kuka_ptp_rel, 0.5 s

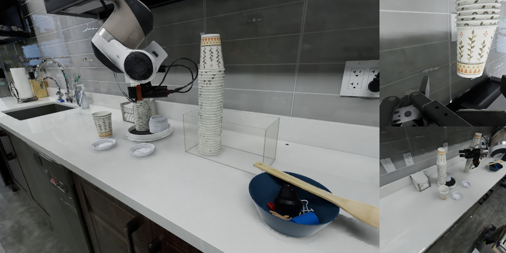R joints 6 8 -16 -122 113 118 -132, 699 71 314, 70 71 -8, -71 71 4, 88. Camera 130 -571 358, 75 57 -34, 59 -80 -5

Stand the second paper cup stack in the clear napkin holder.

PTP_REL {A1 0.86, A2 2.74, A3 1.27, A4 2.95, A5 -0.62, A6 -0.89, A7 -0.14}
